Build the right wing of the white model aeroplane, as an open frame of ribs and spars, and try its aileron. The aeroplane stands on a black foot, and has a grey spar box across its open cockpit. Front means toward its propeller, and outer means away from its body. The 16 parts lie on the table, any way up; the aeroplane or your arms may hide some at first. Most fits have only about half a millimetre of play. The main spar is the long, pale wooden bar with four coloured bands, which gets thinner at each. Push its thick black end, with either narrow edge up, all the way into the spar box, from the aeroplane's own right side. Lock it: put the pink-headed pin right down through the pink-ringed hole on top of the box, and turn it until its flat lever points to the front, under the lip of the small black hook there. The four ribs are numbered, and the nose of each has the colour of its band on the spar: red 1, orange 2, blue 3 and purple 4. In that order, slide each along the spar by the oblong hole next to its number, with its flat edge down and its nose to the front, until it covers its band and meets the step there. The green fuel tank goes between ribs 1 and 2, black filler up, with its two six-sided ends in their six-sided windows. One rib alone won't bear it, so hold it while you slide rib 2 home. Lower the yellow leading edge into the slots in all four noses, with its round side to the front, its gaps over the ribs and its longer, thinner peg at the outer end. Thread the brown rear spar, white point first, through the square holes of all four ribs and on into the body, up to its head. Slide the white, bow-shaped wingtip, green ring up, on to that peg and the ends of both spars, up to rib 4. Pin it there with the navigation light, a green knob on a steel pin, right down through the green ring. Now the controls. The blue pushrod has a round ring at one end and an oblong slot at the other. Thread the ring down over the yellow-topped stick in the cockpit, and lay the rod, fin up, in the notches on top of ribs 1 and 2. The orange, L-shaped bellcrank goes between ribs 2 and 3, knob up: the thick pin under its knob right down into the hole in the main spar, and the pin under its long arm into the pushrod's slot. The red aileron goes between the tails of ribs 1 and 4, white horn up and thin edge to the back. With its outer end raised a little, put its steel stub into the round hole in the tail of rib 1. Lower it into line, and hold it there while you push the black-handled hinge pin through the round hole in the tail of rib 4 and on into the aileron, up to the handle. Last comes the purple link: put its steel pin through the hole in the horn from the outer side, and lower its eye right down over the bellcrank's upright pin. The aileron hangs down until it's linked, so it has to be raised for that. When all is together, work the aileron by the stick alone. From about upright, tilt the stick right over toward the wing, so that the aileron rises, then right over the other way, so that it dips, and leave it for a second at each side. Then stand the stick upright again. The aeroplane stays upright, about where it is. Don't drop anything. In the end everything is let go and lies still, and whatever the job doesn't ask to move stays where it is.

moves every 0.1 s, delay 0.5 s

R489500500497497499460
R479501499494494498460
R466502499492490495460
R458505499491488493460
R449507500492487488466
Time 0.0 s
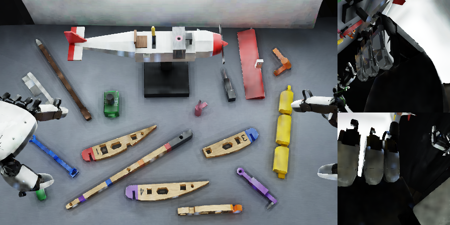C564 R560653317419559494532535412100 L442654313575565507521465591097

R442510500493487484479
R436512498496488481492
R433514498499488478500
R431516496502490475500
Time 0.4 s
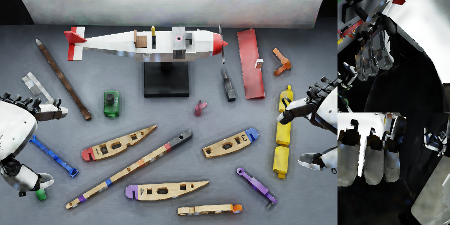C564 R550654317423561481542526413054 L442653313575565507521465591097

R429517497507491472500
R426518493510496473500
R425520496517497472500
R431520493517500478500
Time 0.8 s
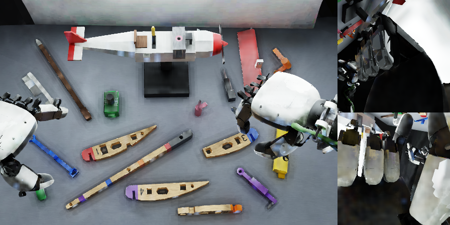C564 R530657317444575466559508420026 L442653313575565507521465591097

R436521488515503484500
R450518489513504489500
R461516489511504492500
R472511492508504494500
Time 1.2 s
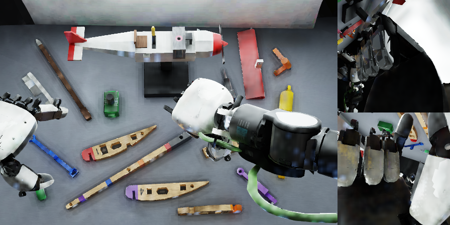C564 R509663319478594473563492422026 L442653313575565507521465591097

R478508494506504496500
R486505495504502499500
R493503496
R499502498
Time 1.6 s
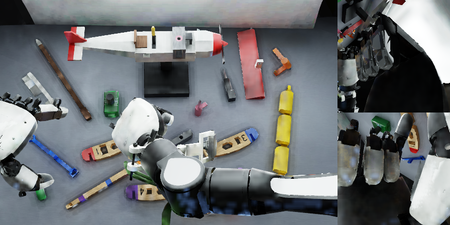C564 R489670317497600493557496418026 L442653313575565507521465591097

hold
hold
hold
hold
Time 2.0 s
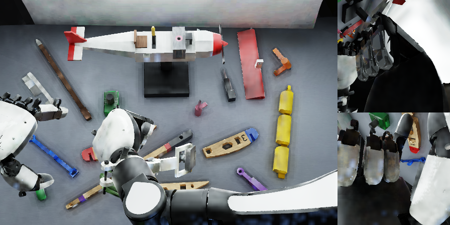C564 R483672316501600501554500416026 L442653313575565507521465591097

hold
R500508501
R500516501
R501521500
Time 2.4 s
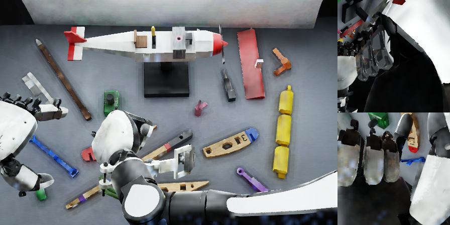C564 R483672315501600501553500415026 L442653313575565507521465591097

R499521498
R498516498
R498511499
R498508499
R498507500
R498504499
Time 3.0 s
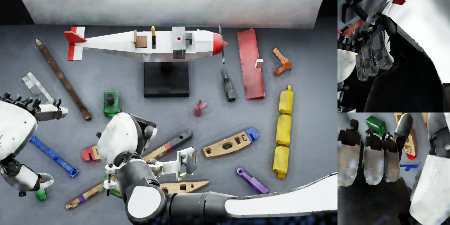C564 R484678317502600501552500415026 L442653313575565507521465591097

R498501499
R498501499
R498502499
R498502499
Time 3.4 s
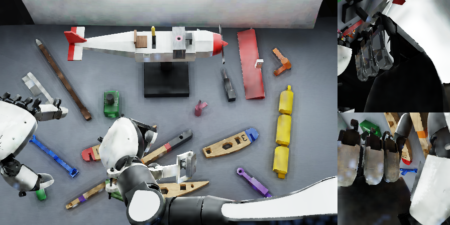C564 R484682317502600502552500415026 L442653313575565507521465591097

R498501498
R499501498
R499501499
R499501499
R499501499
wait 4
R500502499499500499475
R500502499499500499475
R500501500500501500488
R502500501501501500493
R502500501501501499493
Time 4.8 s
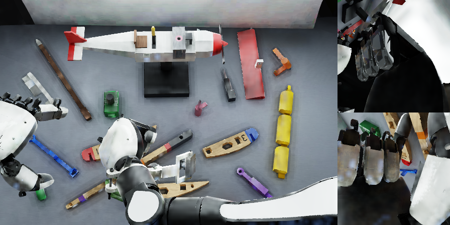C564 R484682317502600502552501415026 L442653313575565507521465591097

R502500501500501499493
hold
hold
hold
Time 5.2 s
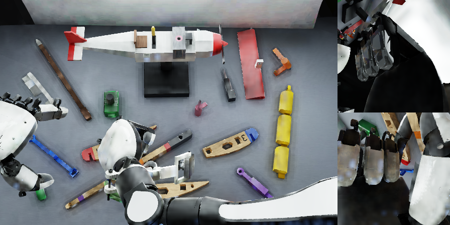C564 R483683316502600501553500415012 L442653313575565507521465591097

hold
R501487501 L500500500500500500493
R501475502 L500500499500500500493
R500468503501498502493
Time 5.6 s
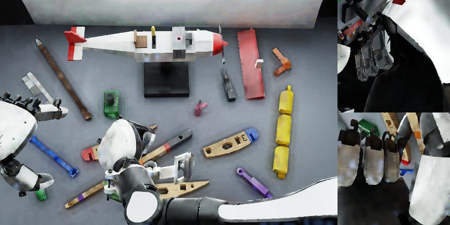C564 R483683316502600501553500415012 L442653313575565507521465591097

R500463507503496503493
R510471510502486504493
R517480513501477506493
R526482518502472505493 L510497507502497499500
R531481522503471503493 L519494515504495498500
R533480525504472501493 L534489523506493495500
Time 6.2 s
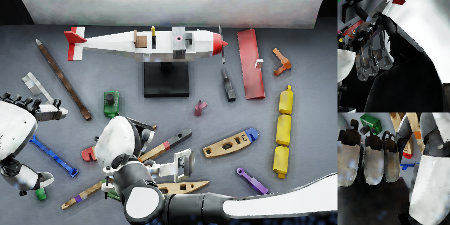C564 R483678315502600499554498416012 L442653313575565507521465591093

R533479527505473499493 L543488527506492494500
R529480524504473498493 L548487527504493493500
R527481522503474497493 L548488526502495495500
R522484519502478496493 L540490521501497496500
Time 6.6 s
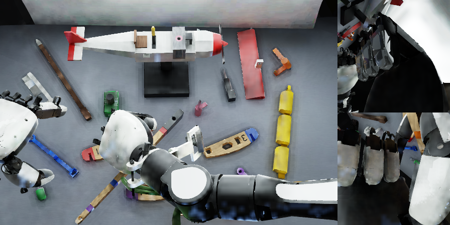C564 R485670318493600499579505439012 L442653316574566511519463591093

R517486517501481495493 L533492517500499496500
R510489519501487497493 L523495512500499498500
R506491522501492498493 L518497509
R500494519501496499493 L511498505
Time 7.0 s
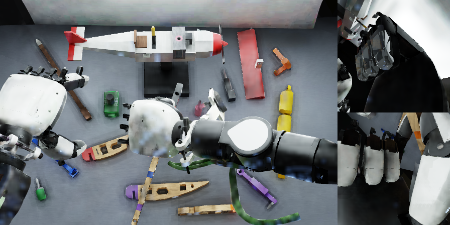C564 R494664324494600500597505476012 L455647327574562526508454588093

R497495517 L505500502
R495496509 L502501500
R495496504
R496496502
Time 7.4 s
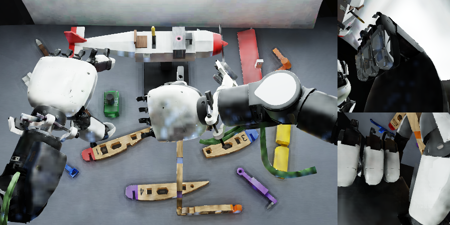C564 R501660331500600499600500499012 L467644333575560528504453588093

R496496502
R497496502
R497496501
R498497501
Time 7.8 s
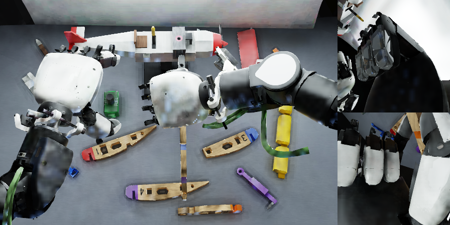C564 R502660336501600500600499501012 L468643334575559528504453588093

R499498501
hold
hold
hold
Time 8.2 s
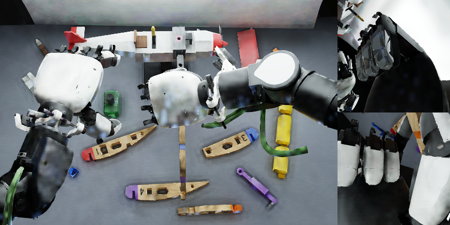C564 R501659336501600500600499501012 L469644334575559528504453588093

hold
R501501500
R503502501500499501493
R503502501
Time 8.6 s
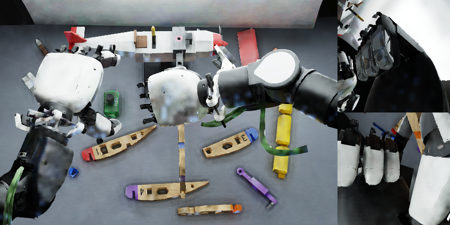C564 R501659336501600500600499501012 L469644334575559528504453588093

R502502500
R502502500
R502502500
R501501500
hold
R501500501
R502500501
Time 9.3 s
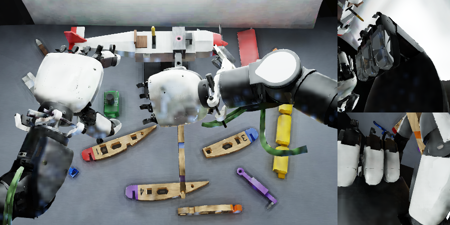C564 R501659336500600501600500502012 L469644334575559528504453588093

R501500501
R499500501
hold
R500500502
R499499502
R499499503
R498499504
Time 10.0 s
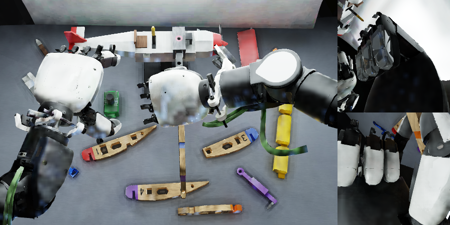C564 R501659336500600501600500502012 L469644334575559528504453588093

R498499504
R498499503
R499499504
R499499504
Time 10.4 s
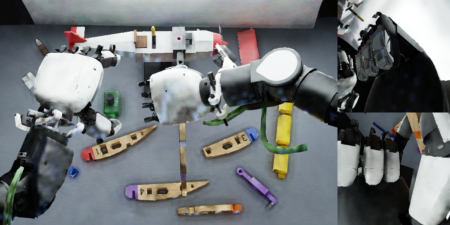C564 R501659337500600501600500502012 L469644334575559528504453588093

R499499504
R499500502
hold
hold
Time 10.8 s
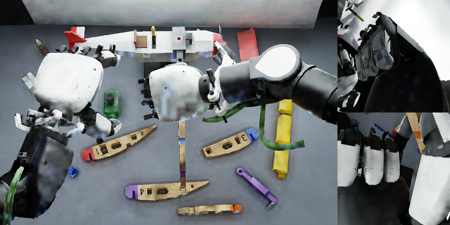C564 R501659338500600500600500502012 L469644334575559528504453588092

hold
R499499504
R499499507
R499499506
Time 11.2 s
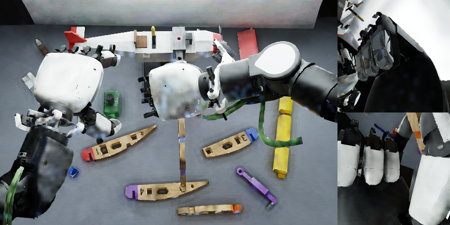C564 R501659339500600500600500502012 L469644334575559528504453588092

R499500502
hold
hold
hold
R500499504
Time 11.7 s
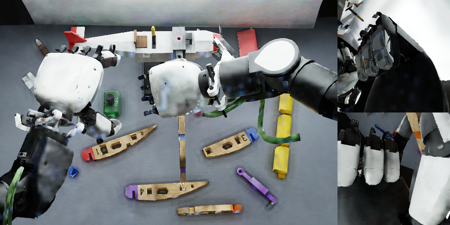C564 R501659341500600500600500503012 L469644334575559528504453588092

R500499507
R500499506
R499500503
hold
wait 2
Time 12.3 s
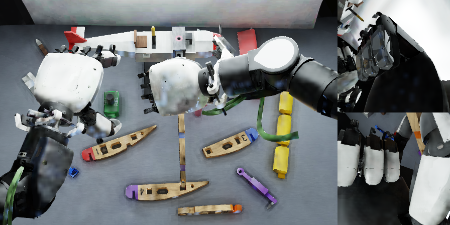C564 R501659342500600500600500503012 L469644334575559528504453588092

hold
R500499503
R500499506
R500499505
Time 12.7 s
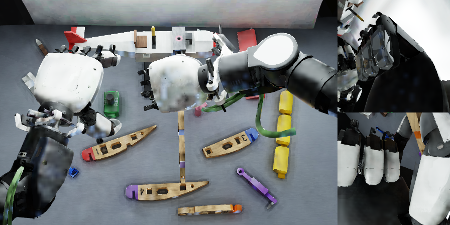C564 R501659343500600500600500503012 L469644334575559528504453588092

R500500502
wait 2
R500500503
R500500506500499500493
R499500505
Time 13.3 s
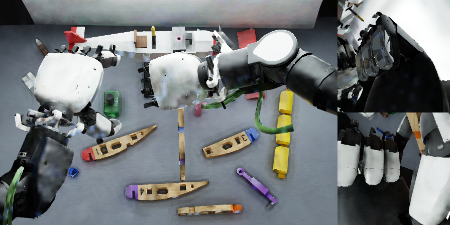C564 R501659344500600500600500503012 L469644334575559528504453588092

R499499502
hold
hold
hold
R500500503
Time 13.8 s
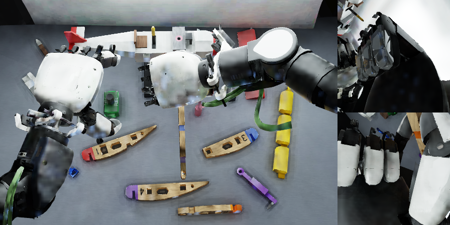C564 R501659345500600500600500503012 L469644334575559528504453588092

R500499507
R499500505
R499500502
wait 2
R500500504
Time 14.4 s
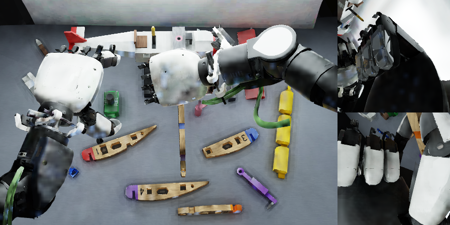C564 R501659346500600500600500504012 L469644334575559528504453588092

R500500507
R499500505
R499500502
hold
hold
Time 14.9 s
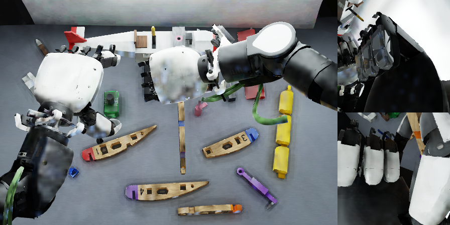C564 R501659347500600500600500504012 L469644334575559528504453588092

hold
R500500502
R500500504
R500500505
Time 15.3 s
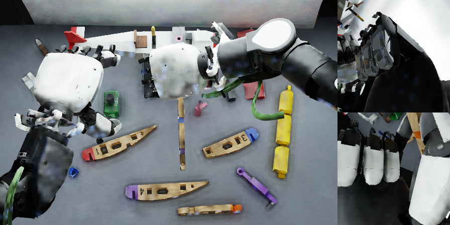C564 R501659349500600500600500503011 L469644334575559528504453588092

R500500504
R499500503
R500500503
R500500502
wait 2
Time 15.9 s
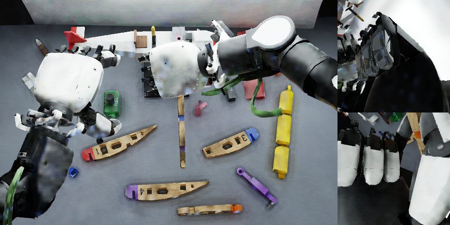C564 R501659350500600500600500504011 L469644334575559528504453588092

hold
R500501501500500501517
R501502500500500501517
R500502500500500500511
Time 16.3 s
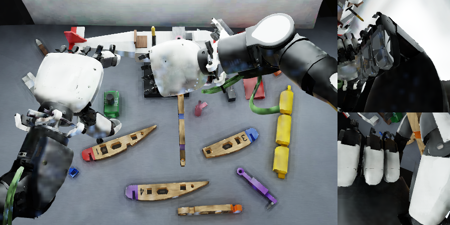C564 R501659351500600500600500504011 L469644334575559528504453588092

R501502499500500499507
R501502498500500500506
R502502498499500500505
R502502498499499500505
R502501499
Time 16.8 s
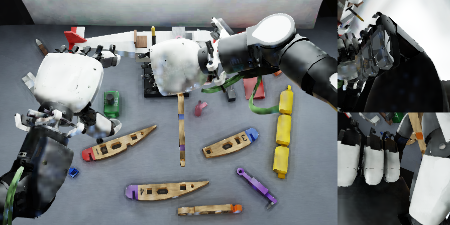C564 R501659351499600501600501504015 L469644334575559528504453588092

hold
hold
hold
hold
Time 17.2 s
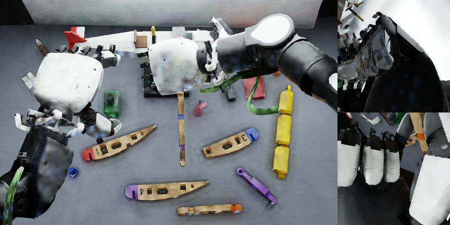C564 R500659352499600501600501503017 L469644334575559528504453588092

hold
R500488498500501500496
R500475495
R500468495500504503500
R502467495500508505500
R509477496497519508500
R514485496495527512500
R516494497492532512500
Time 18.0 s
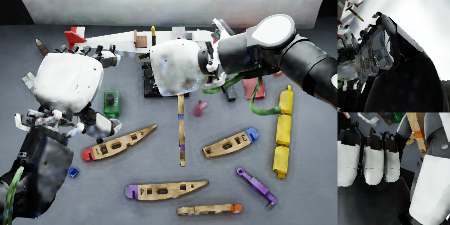C564 R501657350500600499600500503018 L469644334575559528504453588092

R518500497490533511500
R516504498490532510500
R514507496489533510500
R512510495488533509500
